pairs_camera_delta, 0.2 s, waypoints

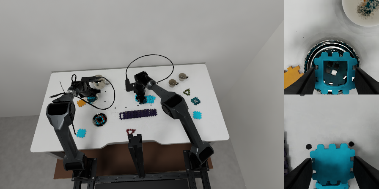R -22 16 1128, -11 51 85, -12 -86 50, 51. L -345 4 1144, 0 25 97, 100 -8 2, 51. Camera 1024, -2 -52 -86

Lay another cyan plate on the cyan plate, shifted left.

R: position x=+3 y=+10 z=+16 rotation rx=-0.4 ry=+1.4 rz=-0.4 grip=-8 | L: position x=+0 y=+0 z=+0 grip=-8
